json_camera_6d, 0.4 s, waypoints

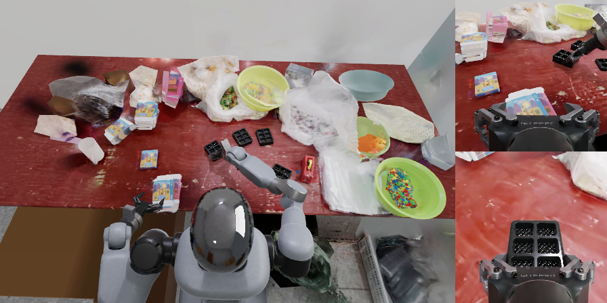R -75 1 1556, -39 -8 92, 83 -47 32, 93. L -355 211 1225, 21 -39 90, 96 26 -11, 102. Camera 1359, 1 -52 -85
{"right": {"position": [-0.075, 0.001, 1.556], "rotation": [-0.404, -0.880, -0.249, 0.826, -0.468, 0.315], "gripper": 0.093}, "left": {"position": [-0.355, 0.211, 1.225], "rotation": [0.187, -0.883, -0.431, 0.959, 0.259, -0.114], "gripper": 0.102}}

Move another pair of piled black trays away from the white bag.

{"right": {"position": [-0.091, -0.002, 1.567], "rotation": [-0.391, -0.888, -0.241, 0.848, -0.450, 0.282], "gripper": 0.082}, "left": {"position": [-0.355, 0.211, 1.225], "rotation": [0.187, -0.883, -0.431, 0.959, 0.259, -0.114], "gripper": 0.102}}
